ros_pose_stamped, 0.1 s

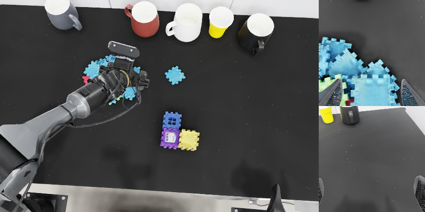R 97 -330 201, 89 -13 -44, -15 -99 -1, 100. L 419 84 48, 54 -10 -84, -22 -97 -3, 65. Camera 98 -28 798, 28 2 -96, 8 -100 0
right_pose: {position: {x: 0.0971, y: -0.3303, z: 0.2014}, orientation: {x: 0.845, y: -0.067, z: 0.529, w: 0.033}}
right_gripper: {position: 0.0998}
left_pose: {position: {x: 0.4187, y: 0.0840, z: 0.0484}, orientation: {x: 0.952, y: -0.112, z: 0.284, w: 0.018}}
left_gripper: {position: 0.0654}

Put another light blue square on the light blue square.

right_pose: {position: {x: 0.0971, y: -0.3304, z: 0.2015}, orientation: {x: 0.845, y: -0.067, z: 0.529, w: 0.034}}
left_pose: {position: {x: 0.4177, y: 0.0848, z: 0.0372}, orientation: {x: 0.953, y: -0.111, z: 0.280, w: 0.016}}
left_gripper: {position: 0.0669}
